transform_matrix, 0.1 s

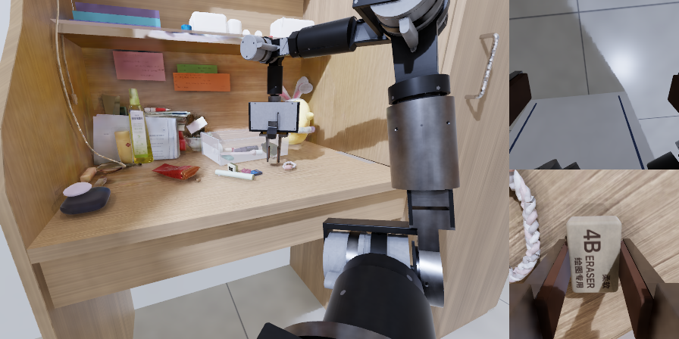R 390 -691 24, 0 0 -100, 96 29 0, 24. L 328 266 -100, 0 6 -100, -71 70 4, 74. Base. Head -62 17. Camera 92 -40 215, 47 -83 -31, -87 -49 -1
right matrix: -0.288 0.958 -0.001 0.390 0.958 0.288 0.002 -0.691 0.002 0.000 -1.000 0.024; gripper: 0.024
left matrix: -0.704 -0.710 0.004 0.328 -0.709 0.703 0.055 0.266 -0.042 0.036 -0.998 -0.100; gripper: 0.074
base: 0.000 0.000 0.000
head: -1.080 0.299

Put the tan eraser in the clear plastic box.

right matrix: -0.288 0.958 -0.001 0.389 0.958 0.288 0.002 -0.691 0.003 0.000 -1.000 0.036; gripper: 0.017
left matrix: -0.704 -0.710 0.006 0.328 -0.709 0.703 0.055 0.266 -0.043 0.034 -0.998 -0.100
head: -1.078 0.299
